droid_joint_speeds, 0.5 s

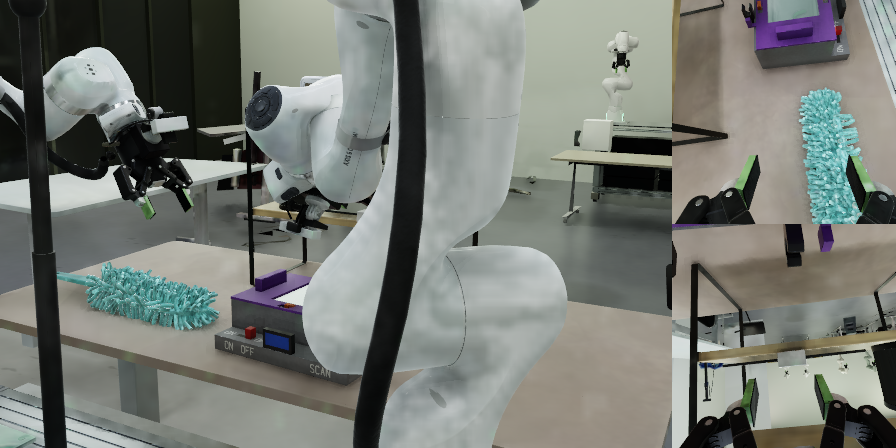R joints 47 -7 -5 -135 -86 144 -64, 507 -67 204, 84 -2 -54, 5 100 4, 62. L joints -43 -31 38 -146 -21 121 103, 388 264 175, -7 -58 -81, -99 12 0, 86. Camera -639 -652 458, 85 47 -22, 49 -87 0

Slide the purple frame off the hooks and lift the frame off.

[0.01, -0.26, -0.09, -0.09, 0.89, -0.12, -0.48, 0.28, 0.00, 0.00, 0.00, 0.00, 0.00, 0.00, 0.00, 0.00]
